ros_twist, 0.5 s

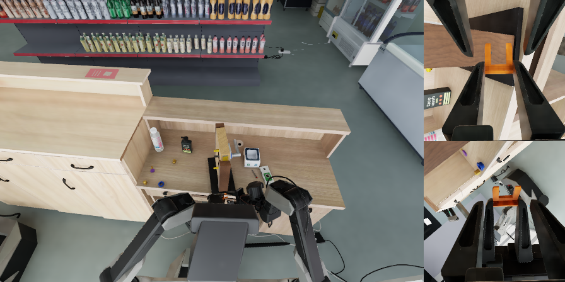R 346 -67 123, 43 73 -53, -63 -18 -76, 41. L 345 -41 118, 75 -43 -51, -62 -16 -77, 24. Camera -59 5 1013, 65 1 -76, 1 -100 0

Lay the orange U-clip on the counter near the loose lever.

right_twist: {linear: {x: 0.014, y: 0.018, z: -0.018}, angular: {x: -0.02, y: -0.02, z: -0.04}}
right_gripper: {position: 0.041}
left_twist: {linear: {x: 0.000, y: 0.000, z: 0.000}, angular: {x: 0.00, y: 0.00, z: 0.00}}
left_gripper: {position: 0.000}
